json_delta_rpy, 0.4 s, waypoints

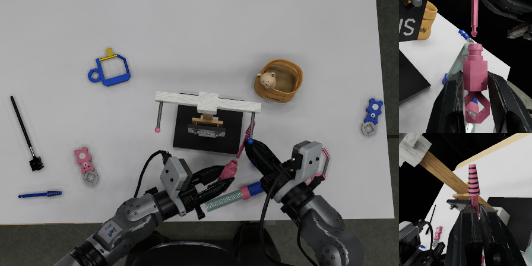R 250 -88 158, 78 60 -20, 35 -67 -65, 5. L 205 -46 96, 43 -89 -11, -77 -43 48, 22. Camera 109 0 1028, 18 0 -98, -1 -100 0

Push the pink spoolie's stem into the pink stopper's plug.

{"right": {"position": {"x": -8.7, "y": 3.5, "z": -8.5}, "rotation": {"roll": 2.7, "pitch": 1.2, "yaw": -1.8}, "grip": 0.00}, "left": {"position": {"x": 0.0, "y": 0.0, "z": -0.1}, "rotation": {"roll": 0.0, "pitch": 0.1, "yaw": 0.0}, "grip": 0.00}}
